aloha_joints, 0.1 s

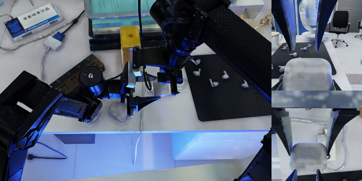R joints 27 103 101 -82 -7 -57, 308 -122 154, 0 14 -99, 100 -9 -1, 23. L joints -36 132 61 76 59 -4, 307 -109 96, -9 -99 5, -100 9 2, 59. Camera 21 -2 688, 43 -7 -90, -11 -99 3
[-0.636, 2.295, 1.070, 1.334, 1.026, -0.065, 0.67, 0.476, 1.804, 1.771, -1.426, -0.129, -0.994, 0.27]

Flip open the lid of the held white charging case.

[-0.636, 2.295, 1.070, 1.334, 1.026, -0.065, 0.22, 0.473, 1.806, 1.704, -1.369, -0.133, -1.013, 0.25]
